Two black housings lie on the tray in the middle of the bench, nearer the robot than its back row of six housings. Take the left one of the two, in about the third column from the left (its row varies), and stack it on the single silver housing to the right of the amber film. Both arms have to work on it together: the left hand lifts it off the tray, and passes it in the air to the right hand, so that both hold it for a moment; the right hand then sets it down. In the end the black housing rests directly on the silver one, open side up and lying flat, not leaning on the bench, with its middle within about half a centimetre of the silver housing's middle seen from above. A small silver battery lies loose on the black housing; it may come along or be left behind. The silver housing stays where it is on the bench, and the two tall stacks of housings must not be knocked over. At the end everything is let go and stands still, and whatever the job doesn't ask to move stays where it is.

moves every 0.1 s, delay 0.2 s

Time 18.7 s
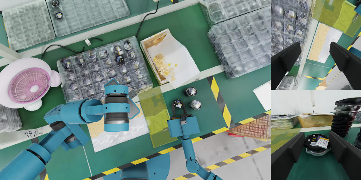C580 R555712267484514598599500516046e622688144 L489670263500600499563499422059e434641247

R500502500
R500502500
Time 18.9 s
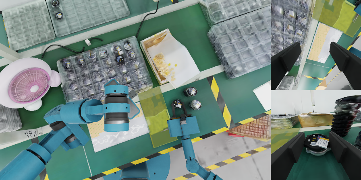C580 R555712267484514598599500516046e622688144 L489670263500600499563499422059e434641247

R500500500
R500500500
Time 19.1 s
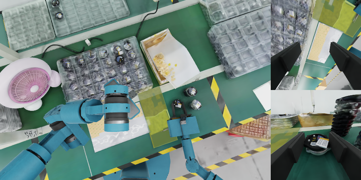C580 R555713267484514598599500516046e623688145 L489670263500600499563499422059e434641247

hold
hold
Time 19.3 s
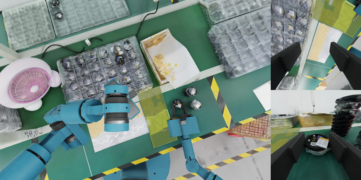C580 R555713267484514598599500516046e623688145 L489670263500600499563499422059e434641247

R500500500500500500514
R500500500500500500511
hold
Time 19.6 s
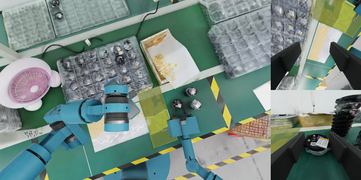C580 R555713267484514598599500516049e623688145 L489670263500600499563499422059e434641247

hold
hold
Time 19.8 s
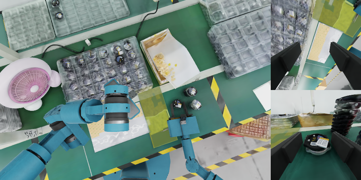C580 R555713267484514598599500516057e623688145 L489670263500600499563499422059e434641247

hold
R500493498
R501487497
R502478488
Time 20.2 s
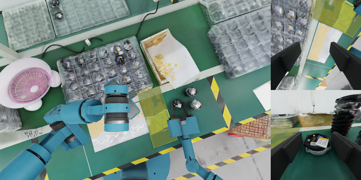C580 R555712267484514598599500516057e623688144 L489670263500600499563499422059e434641247

R503471480
R503473477
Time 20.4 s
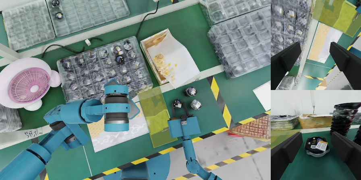C580 R555709266484513598599500516057e623688142 L489670263500600499563499422059e434641247

R504477477
R502488486
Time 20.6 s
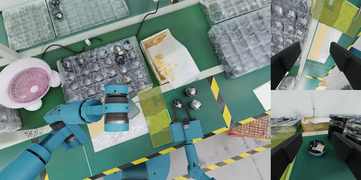C580 R556703262484513598599500516057e624686137 L489670263500600499563499422059e434641247

R500498496
hold
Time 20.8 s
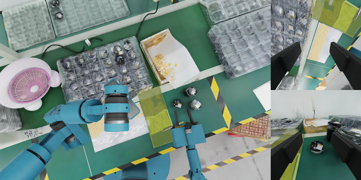C580 R556698257484514598599500516057e624685133 L489670263500600499563499422059e434641247

hold
hold
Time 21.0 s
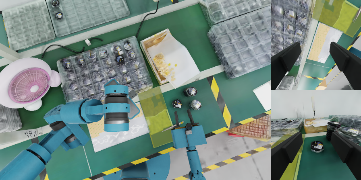C580 R556698257484514598599500516057e624684132 L489670263500600499563499422059e434641247

hold
hold
